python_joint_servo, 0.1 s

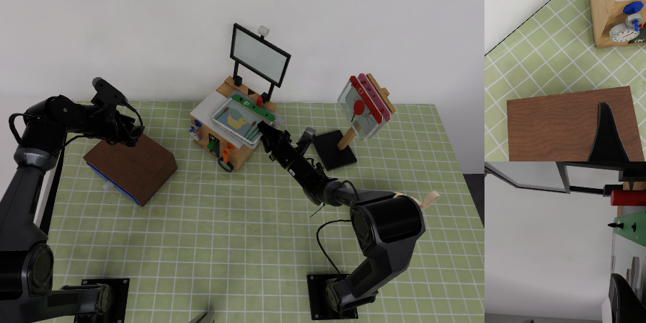R joints 13 106 -38 -27 -68 100, 416 -111 193, 79 61 7, 5 4 -100, 13. L joints -1 91 -81 -30 59 50, 382 213 243, 47 -46 -75, -65 -76 6, 30. Camera -9 4 851, 44 -8 -90, -2 -100 7
right.servo_j([0.223, 1.856, -0.658, -0.468, -1.180, 1.752])
right.gripper.move(0.013)
left.servo_j([-0.012, 1.585, -1.408, -0.527, 1.037, 0.876])
left.gripper.move(0.030)

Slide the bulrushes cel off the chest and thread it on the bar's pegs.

right.servo_j([0.202, 1.818, -0.609, -0.492, -1.167, 1.754])
right.gripper.move(0.015)
left.servo_j([-0.218, 1.655, -1.472, -0.435, 0.891, 0.639])
